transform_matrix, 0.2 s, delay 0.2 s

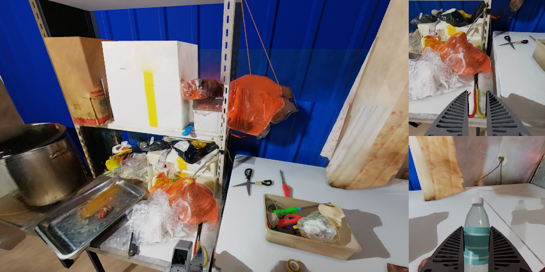R 241 -746 187, 62 -61 -49, -65 -75 11, 56. L 378 47 70, 80 -14 -58, -17 -99 1, 37. Base. Camera 44 22 662, 90 -3 -44, -2 -100 1
right matrix: 0.433 -0.651 0.623 0.241 -0.253 -0.751 -0.610 -0.746 0.865 0.106 -0.490 0.187; gripper: 0.056
left matrix: 0.570 -0.172 0.803 0.378 -0.095 -0.985 -0.143 0.047 0.816 0.005 -0.578 0.070; gripper: 0.037
base: 0.000 0.000 0.000

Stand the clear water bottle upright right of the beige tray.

right matrix: 0.321 -0.697 0.641 0.193 -0.181 -0.709 -0.681 -0.756 0.930 0.103 -0.354 0.213; gripper: 0.049
left gripper: 0.038
base: 0.000 0.000 -0.002
